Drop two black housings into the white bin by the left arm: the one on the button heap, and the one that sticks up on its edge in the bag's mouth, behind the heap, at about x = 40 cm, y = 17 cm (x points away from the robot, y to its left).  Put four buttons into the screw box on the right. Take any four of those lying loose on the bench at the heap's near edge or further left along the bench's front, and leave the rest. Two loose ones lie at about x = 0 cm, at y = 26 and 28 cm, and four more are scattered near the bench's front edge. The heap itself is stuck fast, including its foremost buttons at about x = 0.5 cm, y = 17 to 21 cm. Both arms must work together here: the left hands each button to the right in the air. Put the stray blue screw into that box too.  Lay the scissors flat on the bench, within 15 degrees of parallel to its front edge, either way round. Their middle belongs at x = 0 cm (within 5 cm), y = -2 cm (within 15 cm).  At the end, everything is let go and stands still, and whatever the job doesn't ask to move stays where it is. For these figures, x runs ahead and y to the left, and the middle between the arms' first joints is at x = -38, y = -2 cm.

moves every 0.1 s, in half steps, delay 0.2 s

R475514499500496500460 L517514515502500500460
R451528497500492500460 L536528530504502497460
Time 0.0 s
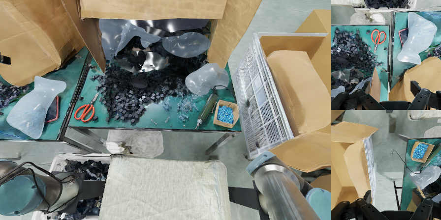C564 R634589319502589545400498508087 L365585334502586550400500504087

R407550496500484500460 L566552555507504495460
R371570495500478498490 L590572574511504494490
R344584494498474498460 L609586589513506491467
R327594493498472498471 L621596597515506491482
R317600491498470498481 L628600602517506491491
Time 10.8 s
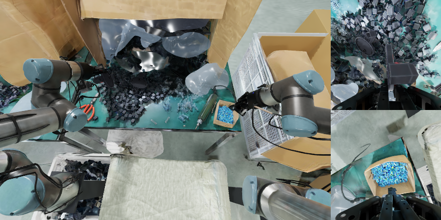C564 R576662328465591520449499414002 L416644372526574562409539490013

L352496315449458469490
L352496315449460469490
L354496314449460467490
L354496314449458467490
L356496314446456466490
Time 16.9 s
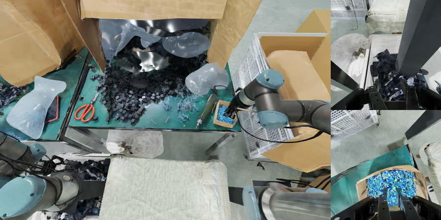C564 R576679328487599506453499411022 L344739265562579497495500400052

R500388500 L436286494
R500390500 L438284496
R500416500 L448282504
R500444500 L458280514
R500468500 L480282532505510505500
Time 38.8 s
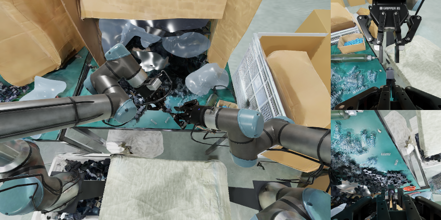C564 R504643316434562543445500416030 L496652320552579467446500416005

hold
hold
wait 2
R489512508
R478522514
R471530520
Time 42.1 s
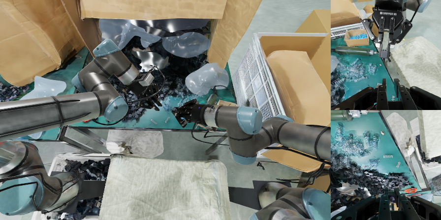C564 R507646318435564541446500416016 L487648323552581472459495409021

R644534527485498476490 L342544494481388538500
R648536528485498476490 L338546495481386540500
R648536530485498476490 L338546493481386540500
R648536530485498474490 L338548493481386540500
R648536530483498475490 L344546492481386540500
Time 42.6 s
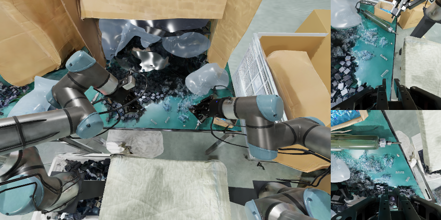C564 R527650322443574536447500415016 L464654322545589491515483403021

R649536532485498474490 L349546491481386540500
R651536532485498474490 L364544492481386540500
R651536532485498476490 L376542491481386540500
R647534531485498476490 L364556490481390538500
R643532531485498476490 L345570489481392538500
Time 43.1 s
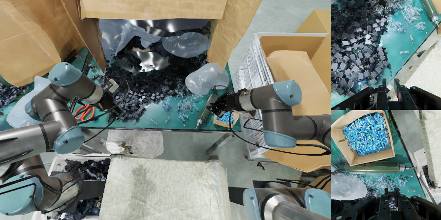C564 R547655327452583530447500415016 L444660321528596502565482426021

R625528527486498480490 L349578489483400536500
R609526524488498482490 L357580489484406534500
R576518516491498487490 L396562492488432525500
R549512511495498493490 L431542493493454518500
R527506505 L462524495496474511500
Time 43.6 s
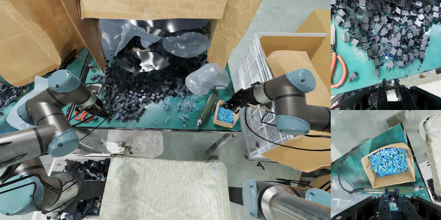C564 R570660332463590522448500414016 L421670320506600502598495479021

R513504504 L479514498497488507500
R506502501 L489508498498494502500
L494504499
L496502499
hold
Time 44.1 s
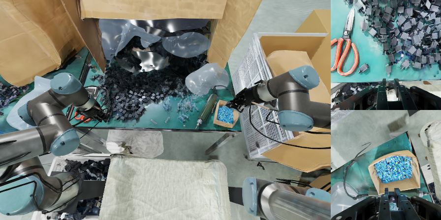C564 R574662333465591520449499414016 L415674319500600499600500494021

hold
hold
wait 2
R498514500496498491490 L502524502
R498530500490496482490 L502550502500498500500
R496546501486494472490 L500570500500496500500
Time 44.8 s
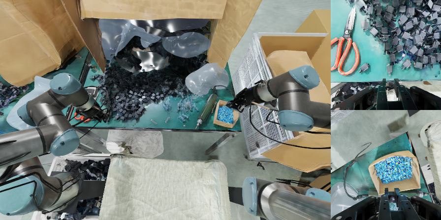C564 R574662333465591520449499414016 L414674319500600499600500494021

R496560501481494465490 L500580500500494500500
R496564501480492461490 L498568498500494500500
R498564502480492461490 L498552498
R498548502484494470490 L498532498
R498532500490496480490 L498518500
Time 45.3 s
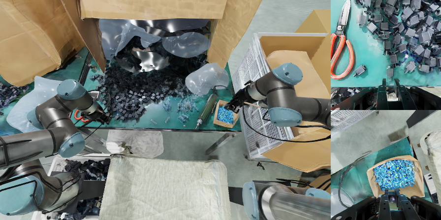C564 R574669333478597512451500413016 L415683319500600500600500496021

R498518500494498489490 L500510500
R500510500497498494490 L500506500
R500504500
hold
hold
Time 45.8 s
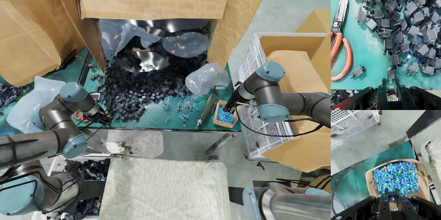C564 R574673333488599507453500412016 L414686319500600500600500497021

hold
hold
R500500500500500500514 L500498500500500502479
R500500500500500500514 L500498500500500502479
R500500500500500500514 L500498500500500500479
R500500500500500500514
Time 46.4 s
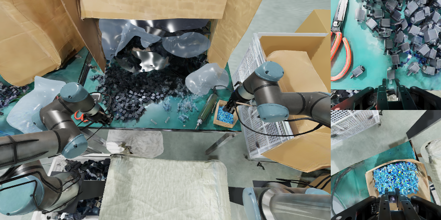C564 R574674333488599506454500411016 L414687319500600499600500497021

R500478500500500500508 L502472502502500500495
R500454500 L506446501500500500495
R491424498 L516416501504524491495
R485400495 L526392499509548482495
R456396482506502511500 L563378500513570475495
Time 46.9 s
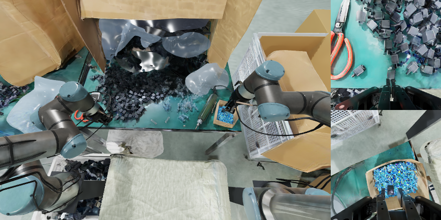C564 R574672333488599506454500411030 L415684319500600500600500497005

R429398471512504520500 L594370500517584470495
R398410459518504529500 L612390501518596466495
R376420451521506537500 L618412501519604464495
R363430443522506539500 L631436501521610461495
R354434441524506540500 L641452503521612459495
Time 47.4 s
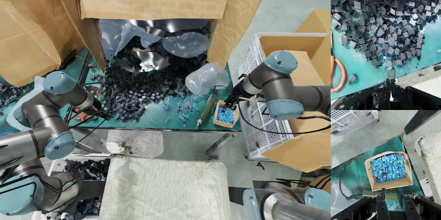C564 R566657330482598510453500412030 L425667319513599504592489463005

R351438437524504540500 L658462504523614459495
R349438436524504540500 L670468504523614459495
R349440436524504542500 L678470504523614459495
R347440436524504542500 L682472505523614459495
R344448443525506546500 L684474505523616459495
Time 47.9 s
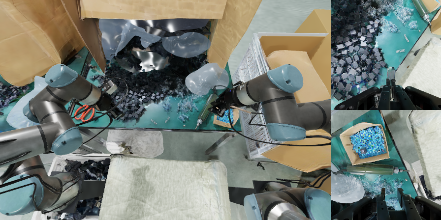C564 R545648322463590523450501413030 L446659320535594500553480417005

R341456449528506550500 L686474505523616459495
R341476468526506548500 L686474505523616459495
R340496482523504544500 L686476503523614459495
R359512497519504537500 L670478504519606462495
R377524508516502531500 L655480502518596466495
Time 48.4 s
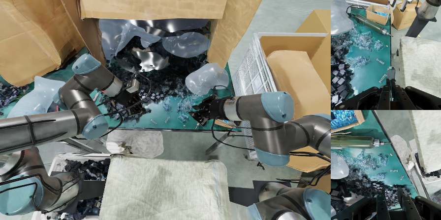C564 R524641315446577535447502415030 L471655320548586486498485401005

R414522507512502522500 L610486501512570475495
R446518504507502515500 L573492500509546482495
R470510504503500507500 L541498500504524489495
R486504501 L520500500501512496495
R494502501 L510502500
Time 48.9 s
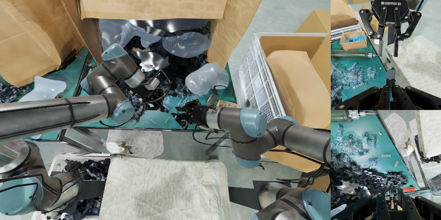C564 R505643315435563542446500416030 L494652321552579468449499414005

L504502499
hold
hold
hold
hold
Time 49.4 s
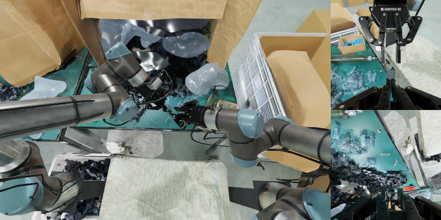C564 R504643316434562542446500416030 L496652321552579466446500416005

hold
R489510508
R477522517
R469528520
R466532523
R471528518
R478522514
R487514509
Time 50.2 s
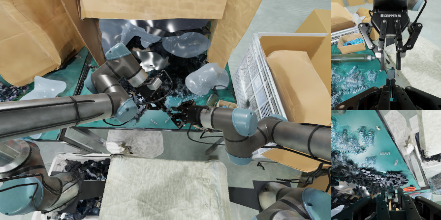C564 R500646318434562542446500416030 L496652321551579466446499416005

R493508505
R496504503
hold
R498502502502502500470
R500500502502502500470
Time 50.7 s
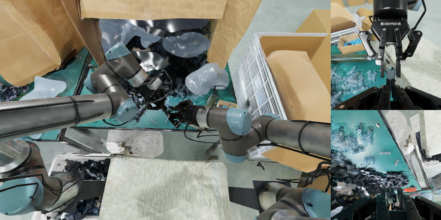C564 R498648319434562542446500416030 L496652321551579466446500416005

R500500500502502500470
hold
R500500500500500500484
R502500500500500500484
R502500500500500500484
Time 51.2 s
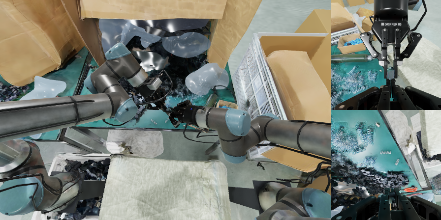C564 R498648319434562543445500416016 L496652321551579467446500416005

hold
L500500500500500500516
L500500500500500500516
R517488493 L483482507500500500516
R533476483 L465466517500500500516
R564476485495498497490 L443466519499484506500
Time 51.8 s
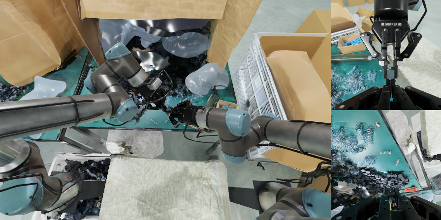C564 R498648319434562543445501416016 L496652321551579466446500416011

R591482488492498491490 L422474519498468513500
R622500501489498486490 L397498514495444525500
R643516513486498480490 L373522508492426534500
R659528522485498476490 L356538505492412540500
R668534526483496475490 L346548503490404545500
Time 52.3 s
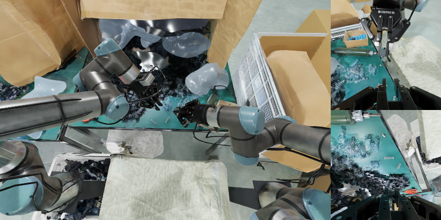C564 R509646318436565541446500416016 L487648323551581471456496410020

R673538530483496475490 L340552503491400547500
R675540529483496475490 L337556501491398547500
R675540529483498475490 L341554500491396547500
R675540529483498475490 L345554500489396547500
R675540531483498473490 L359552499489396547500
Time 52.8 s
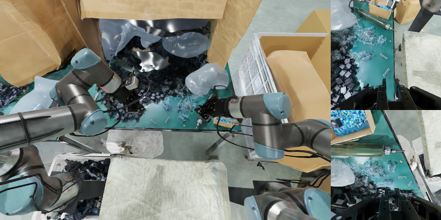C564 R531651322444575535447500415016 L467654324542590488500487401020

R676538533483498473490 L371550498491398547500
R676538533483498473490 L361562496490402545500
R673536532483496475490 L349576497492406544500
R654532527485498476490 L353580496492412540500
R633528525488498480490 L363582496493418538500
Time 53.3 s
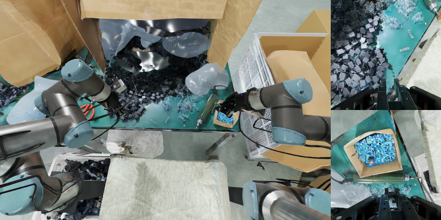C564 R560658327456586527448500415016 L444663323519598500558489419020

R593520517491498485490 L400560497495440527500
R559512511494498491490 L435542498496460519500
R534506506497498494490 L463524499498478511500
R517504503 L480514500499488506500
R509502502 L490508500499494504500
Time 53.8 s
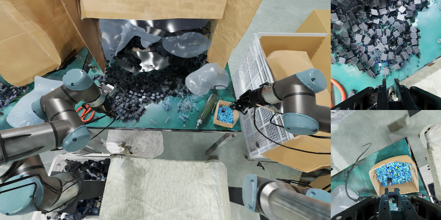C564 R578662331464591521449500414016 L426673323502600501584499446020

R505500503 L494504499
L496502499
hold
hold
hold
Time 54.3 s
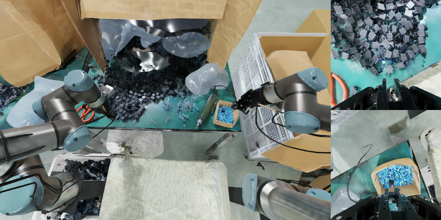C564 R580662331465591521449500414016 L424675323499600500586501449020

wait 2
R498510498497500494490 L502516500502514498500
R498520498494498489490 L500532498500526498500
R496534499488496482490 L499550496500530498500
R496544501485496474490 L497564494500532498500
R496550501484494470490 L497564496500524500500
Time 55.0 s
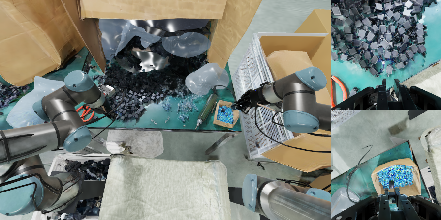C564 R580662331466592520449500414016 L424675323500600500585501447020

R498554500484494469490 L497560496500516500500
R498552502484494470490 L497546496500508500500
R498548502484494470490 L498534498
R498536502488496480490 L498522498
R498524500493498485490 L500514498
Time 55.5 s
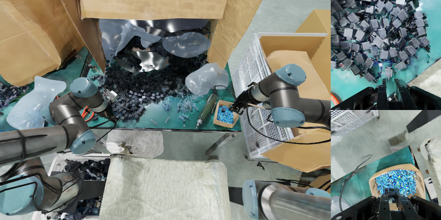C564 R579670331480597511452500412016 L424684323500600500577500436020

R500514500497498493490 L500508498
R500506500 L500506498
L500504498
hold
hold
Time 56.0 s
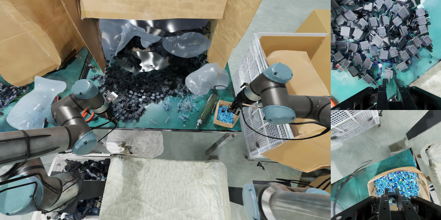C564 R579674331487599507453500412016 L424686323500600500577500436020

hold
R500500500500500500514 L498500498500500500480
R500500500500500500514 L498500500500500500480
R500500500500500500513 L500498500500500500480
R500500500500500500514 L500498500
R500468498500500500508 L502472502500500500495
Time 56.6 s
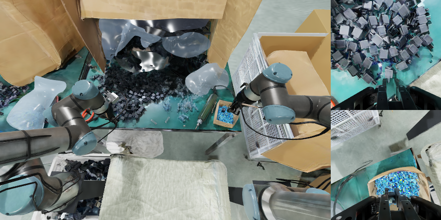C564 R579674331487599507453500412016 L424687322500600500577500436020

R498436498 L504448501500500500495
R476402490503502506500 L521408502502522489495
R452378483506502509500 L533378500504542479495
R404380468512504522500 L571368498506562468495
R365392453519504533500 L602366499507574462495
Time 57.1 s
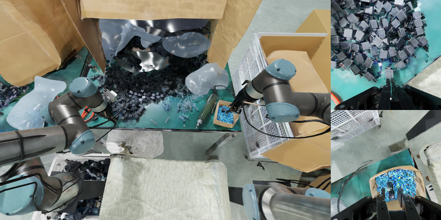C564 R579670331487599506453500412030 L424683322500600500577500436005

R332404443524506542500 L628388498508586456495
R314416434528506548500 L644408498507594452495
R303422430528506550500 L669428498509600449495
R300424427528506552500 L689444496508604447495
R296428427531506555500 L705452497510606445495
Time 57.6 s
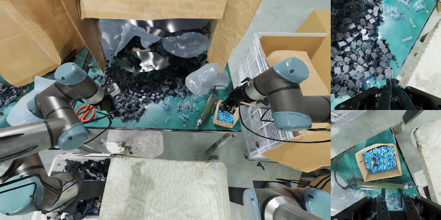C564 R562653326474595516451501413030 L437665322518598499549490413005

R295430430531506557500 L717458495510606445495
R292450445531506557500 L721460496509606443495
R288468460531504555500 L723462495509606443495
R307496482526504548500 L703466495509596449495
R329518499523504542500 L680470496508586456495
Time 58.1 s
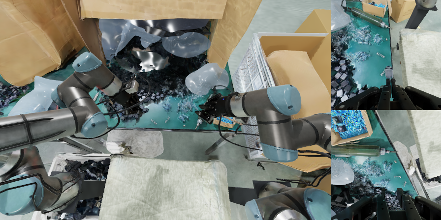C564 R531642317450581532448501415030 L467657321541590486493488401005

R378522503514502530500 L628480498506562468495
R423520503510502518500 L583488498504540479495
R458512502504500511500 L547494499502522487495
R480506500503500506500 L522498500501510494495
R490502500 L512498500
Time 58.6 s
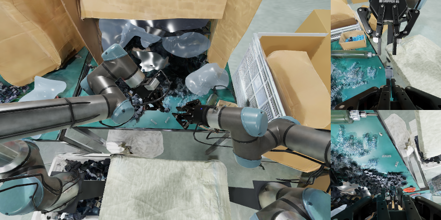C564 R505643315435563542446500416030 L494652321551580468448499414005

R496502499 L506500499
hold
hold
hold
hold
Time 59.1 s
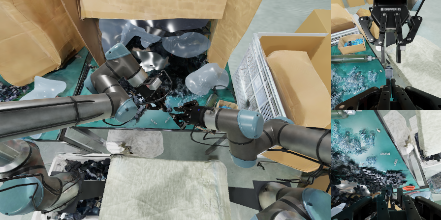C564 R503643316433561543446500416030 L496652321552579467446500416005

hold
R494512511
R486522523
R477528529
R471530530
R474526523
R479520516
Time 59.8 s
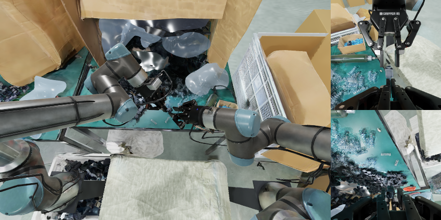C564 R503645317434562542446500416030 L496652321552579467446500416005

R486512511
R491506508
R495502505
R496500503
R496498503
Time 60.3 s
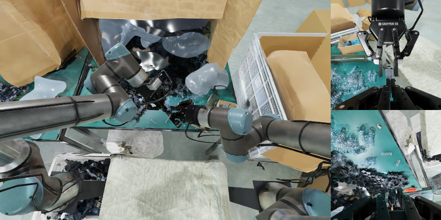C564 R499649320434562542446500416030 L496652321552579467446500416005

hold
R498498500500500500470
R498498500500500500470
R500500500500500500470
hold
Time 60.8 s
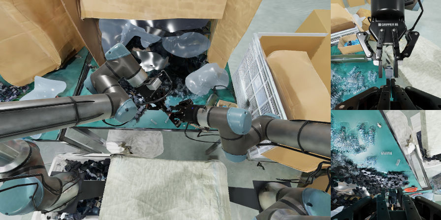C564 R499649320434561543446500416030 L496652321552579467446500416005

R502502502500502500482
R502502502500502500482
R502502502500502500483
hold
hold
hold
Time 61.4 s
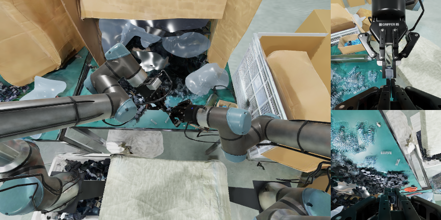C564 R499648320433561543446500416017 L496652321552579467446500416005

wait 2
L500500500500500500516
L500500500500500500516
R515492495 L481482508500500500516
R526482489 L463464517498500502516
R544478483 L443464521495482507500
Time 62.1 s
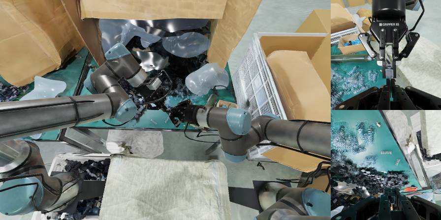C564 R499648320434561543446500416017 L496652321552579467446500416011

R557474481500498498490 L429470522492462514500
R579488487494498491490 L410492518486436521500
R595500494491498483490 L392512513483416528500
R610514501488498480490 L380526511479402530500
R622524507486498478490 L372534511478394533500
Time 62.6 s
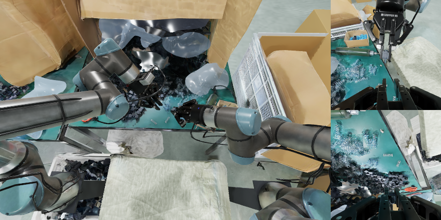C564 R505646318434563542446500416016 L487648323552580471458495410020

R628530510486498478490 L367538509478390533500
R633534513486498478490 L363540510478388533500
R633534513486498478490 L363542508478388535500
R633536513486498478490 L361542509478388535500
R633536513485498476490 L363542508478388535500
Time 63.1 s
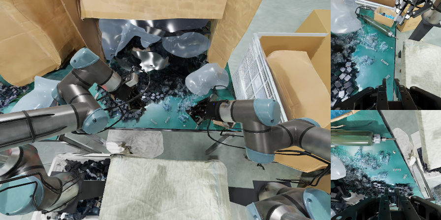C564 R523649320442572537446500416016 L469653325548587489512481402020

R633536513485498476490 L363542506478388535500
R633536513483498477490 L373540506478388535500
R635534515485498476490 L381538505478388535500
R636532516486498478490 L389540503478388535500
R636532516486498478490 L393542503478390535500
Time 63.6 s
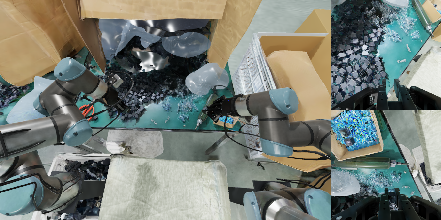C564 R543655322451581531447500415016 L449659326533594503567479429020

R629532516486498478490 L378556503478390535500
R625530514486498480490 L362570504478390535500
R606526512488498482490 L366574504480398532500
R592522511491498483490 L376574504481404530500
R564516506494500489490 L413556501486430523500
